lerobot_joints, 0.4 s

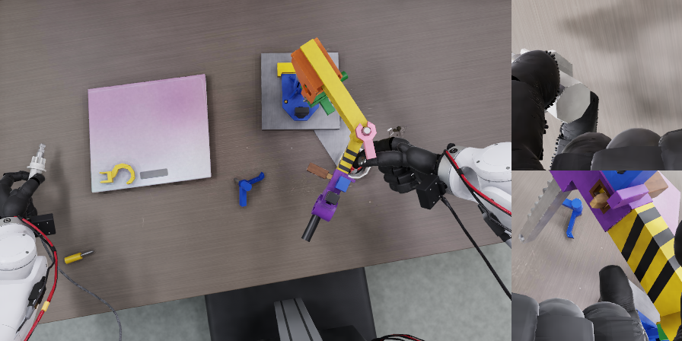R joints 0 -17 -26 -110 103 30 -1, 397 -143 231, 37 93 0, -5 2 100, 40, tips 3 -116 199, 8 -172 195, -3 -123 118, 10 -123 107, 23 -120 99. L joints 30 -23 20 -70 -85 3 21, 501 498 59, 76 -51 -40, 11 70 -70, 17, tips -17 127 194, -18 153 192, -27 122 116, -12 121 111, 6 120 104. Camera 347 50 1167, 8 -1 -100, -16 -99 0
{"right_j1.pos": -0.2, "right_j2.pos": -16.9, "right_j3.pos": -26.3, "right_j4.pos": -110.4, "right_j5.pos": 102.6, "right_j6.pos": 30.5, "right_j7.pos": -0.6, "right_grip.pos": 43, "right_thumb_x.pos": 3.3, "right_thumb_y.pos": -116.0, "right_thumb_z.pos": 198.7, "right_index_x.pos": 8.1, "right_index_y.pos": -171.8, "right_index_z.pos": 195.2, "right_middle_x.pos": -2.5, "right_middle_y.pos": -122.6, "right_middle_z.pos": 118.2, "right_ring_x.pos": 10.1, "right_ring_y.pos": -123.0, "right_ring_z.pos": 107.3, "right_little_x.pos": 23.4, "right_little_y.pos": -120.4, "right_little_z.pos": 99.0, "left_j1.pos": 30.1, "left_j2.pos": -22.9, "left_j3.pos": 19.7, "left_j4.pos": -70.4, "left_j5.pos": -85.0, "left_j6.pos": 2.8, "left_j7.pos": 20.9, "left_grip.pos": 19, "left_thumb_x.pos": -17.0, "left_thumb_y.pos": 126.8, "left_thumb_z.pos": 194.3, "left_index_x.pos": -18.1, "left_index_y.pos": 153.2, "left_index_z.pos": 192.3, "left_middle_x.pos": -27.4, "left_middle_y.pos": 122.3, "left_middle_z.pos": 116.5, "left_ring_x.pos": -11.8, "left_ring_y.pos": 120.6, "left_ring_z.pos": 111.4, "left_little_x.pos": 6.1, "left_little_y.pos": 119.5, "left_little_z.pos": 103.6}

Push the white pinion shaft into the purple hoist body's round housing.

{"right_j1.pos": -1.5, "right_j2.pos": -20.6, "right_j3.pos": -26.4, "right_j4.pos": -109.6, "right_j5.pos": 104.9, "right_j6.pos": 28.7, "right_j7.pos": -3.2, "right_grip.pos": 42, "right_thumb_x.pos": 3.3, "right_thumb_y.pos": -115.9, "right_thumb_z.pos": 198.7, "right_index_x.pos": 8.1, "right_index_y.pos": -171.8, "right_index_z.pos": 195.2, "right_middle_x.pos": -2.5, "right_middle_y.pos": -122.6, "right_middle_z.pos": 118.2, "right_ring_x.pos": 10.1, "right_ring_y.pos": -123.0, "right_ring_z.pos": 107.3, "right_little_x.pos": 23.5, "right_little_y.pos": -120.3, "right_little_z.pos": 99.1, "left_j1.pos": 30.1, "left_j2.pos": -22.9, "left_j3.pos": 19.7, "left_j4.pos": -70.4, "left_j5.pos": -85.0, "left_j6.pos": 2.8, "left_j7.pos": 20.9, "left_grip.pos": 0, "left_thumb_x.pos": -17.1, "left_thumb_y.pos": 126.7, "left_thumb_z.pos": 194.3, "left_index_x.pos": -18.1, "left_index_y.pos": 153.3, "left_index_z.pos": 192.4, "left_middle_x.pos": -27.5, "left_middle_y.pos": 122.3, "left_middle_z.pos": 116.4, "left_ring_x.pos": -11.8, "left_ring_y.pos": 120.6, "left_ring_z.pos": 111.4, "left_little_x.pos": 6.1, "left_little_y.pos": 119.5, "left_little_z.pos": 103.6}
